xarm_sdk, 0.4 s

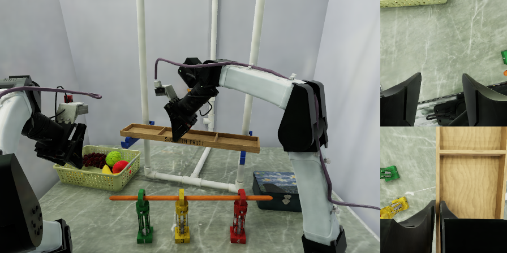R 291 56 260, 16 66 -74, 97 -23 0, 4. L 173 332 230, 65 -16 -74, -24 -97 0, 52. Camera -321 -11 520, 94 3 -35, 3 -100 0
right.set_servo_cartesian([290.9, 55.6, 259.8, 179.8, -42.4, 76.9])
right.set_gripper_position(37)
left.set_servo_cartesian([172.9, 332.4, 230.3, -179.8, -42.2, -14.0])
left.set_gripper_position(495)

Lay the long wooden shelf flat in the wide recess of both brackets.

right.set_servo_cartesian([292.3, 59.7, 254.7, 179.2, -42.6, 77.4])
right.set_gripper_position(0)
left.set_servo_cartesian([173.0, 332.3, 230.4, -179.7, -42.4, -14.1])
left.set_gripper_position(496)
